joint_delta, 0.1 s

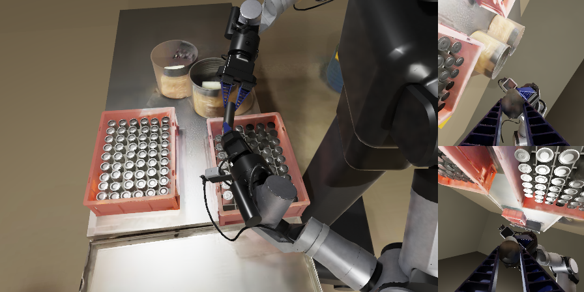R joints -23 -69 38 -107 -132 41 -17, 319 -87 264, 17 86 -48, -95 1 -31, 30. L joints 1 34 -21 -116 92 38 42, 320 -6 264, 42 -87 -25, 50 -1 87, 30. Camera 296 468 860, 6 -57 -82, -99 -10 0

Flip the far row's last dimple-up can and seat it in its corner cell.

R500500500500499500500515 L503501501499501501502470
